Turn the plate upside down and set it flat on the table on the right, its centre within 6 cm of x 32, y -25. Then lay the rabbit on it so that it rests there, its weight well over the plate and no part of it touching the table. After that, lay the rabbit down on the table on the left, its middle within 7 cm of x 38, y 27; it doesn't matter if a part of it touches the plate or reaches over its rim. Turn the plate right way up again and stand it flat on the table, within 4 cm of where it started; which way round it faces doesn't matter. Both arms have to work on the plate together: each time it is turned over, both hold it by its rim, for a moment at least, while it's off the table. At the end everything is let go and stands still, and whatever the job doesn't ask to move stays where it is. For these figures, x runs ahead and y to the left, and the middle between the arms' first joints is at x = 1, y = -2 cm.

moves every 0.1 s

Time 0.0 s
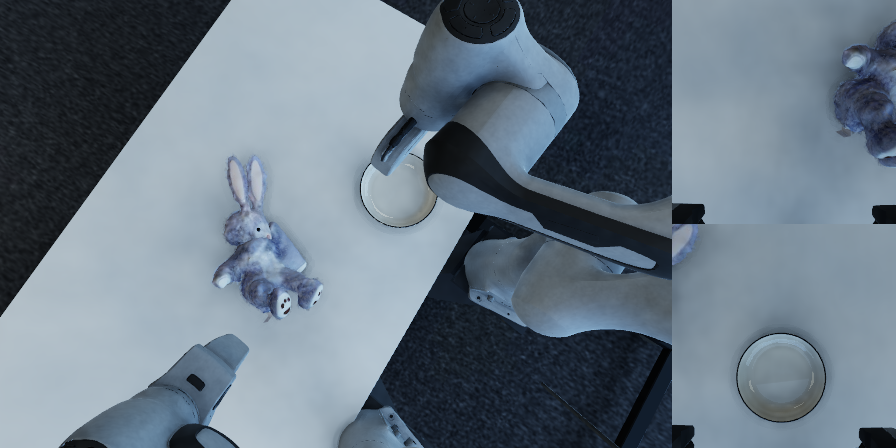C582 R534655308499600497564503577078e626581236 L455655208501600498561500579079e548581137

R502492507495493500500 L514507524497489500500
R503484514491485500500 L529515548494479501500
R504478520488483500495 L538520565491476501500
R502479519489483499495 L534518561492476501500
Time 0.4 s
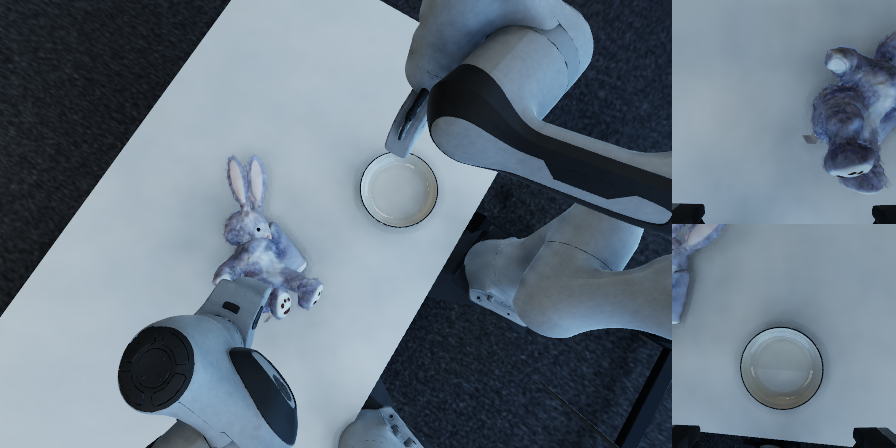C582 R535648314501599485547513587071e623579242 L467661227502599490535509593079e544578146

R503481516489482499500 L530515556493476500500
R503480517489483500500 L533516557493475501500
R504480518488483500495 L534517558493475501500
R503479518489483500495 L533516558493476500500
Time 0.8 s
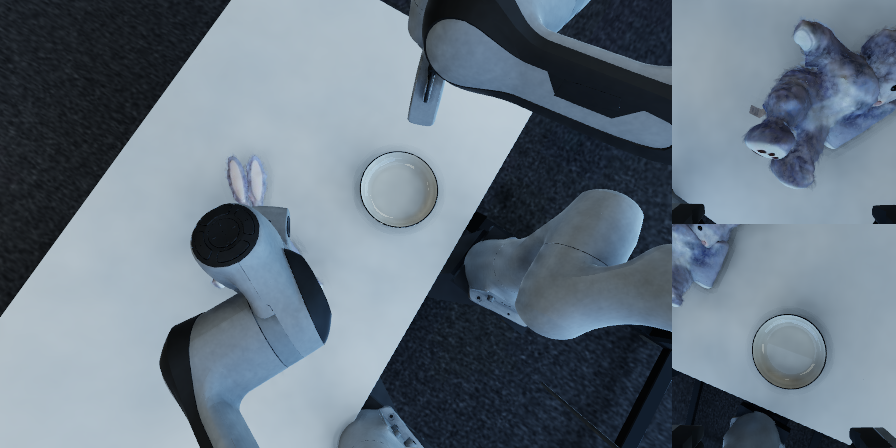C582 R537641320506595471523527593065e617576251 L481668250506598482499518598079e532575161

R503479518489483499495 L533516558492476500500
R503479518489483499500 L533516559492476500500
R504480518488483499500 L532518558492476501500
R503480518489483500500 L531519556493476501500
